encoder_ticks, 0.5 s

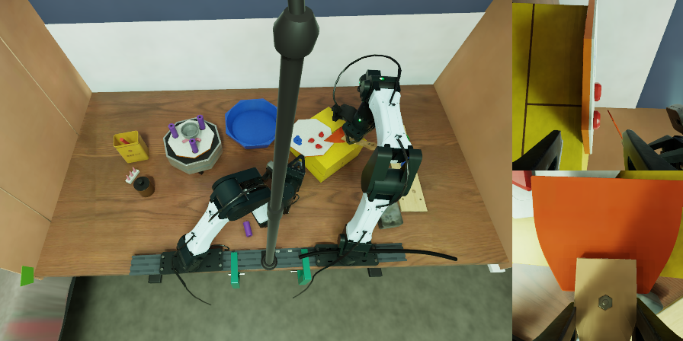R joints -6 106 103 -85 -2 -47, 347 -293 192, -1 2 -100, 62 -78 -2, 32. L joints -65 124 42 84 -38 -90, 305 -120 120, 90 -44 0, 0 0 100, 39. Camera -189 46 992, 47 -1 -88, -4 -100 0
1976,3258,3219,1082,2024,1518,32,1313,3459,2527,2999,1620,1028,39

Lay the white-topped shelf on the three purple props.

1976,3258,3219,1082,2024,1518,0,1343,3499,2602,2959,1648,1026,39
